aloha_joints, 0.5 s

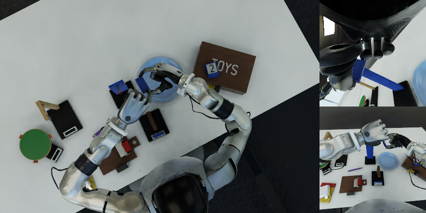R joints -30 -48 23 -12 25 21 17, 333 -45 219, -9 96 -26, -99 -11 -3, 52, tips -10 -59 139, -11 -125 136, 5 -76 88, 19 -80 86, 30 -85 75. L joints -65 63 -60 -26 34 3 0, 306 -16 262, 53 -40 -75, 14 -83 54, 26, tips -2 77 135, -4 117 134, 7 79 84, 22 81 85, 36 82 77. Camera 183 -22 1339, 6 -3 -100, -40 -92 0
[-1.126, 1.097, -1.051, -0.462, 0.602, 0.050, -0.005, 0.31, -0.002, 0.077, 0.135, -0.004, 0.117, 0.134, 0.007, 0.079, 0.084, 0.022, 0.081, 0.085, 0.036, 0.082, 0.077, -0.525, -0.837, 0.409, -0.207, 0.439, 0.364, 0.295, 0.62, -0.010, -0.059, 0.139, -0.011, -0.125, 0.136, 0.005, -0.076, 0.088, 0.019, -0.080, 0.086, 0.030, -0.085, 0.075]

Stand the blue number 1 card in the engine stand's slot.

[-1.126, 1.108, -1.071, -0.517, 0.691, 0.071, -0.023, 0.36, -0.002, 0.077, 0.134, -0.004, 0.116, 0.134, 0.007, 0.079, 0.084, 0.022, 0.081, 0.085, 0.036, 0.082, 0.077, -0.525, -0.837, 0.409, -0.207, 0.439, 0.364, 0.295, 0.09, -0.010, -0.059, 0.139, -0.011, -0.125, 0.136, 0.005, -0.076, 0.088, 0.019, -0.080, 0.086, 0.030, -0.085, 0.075]
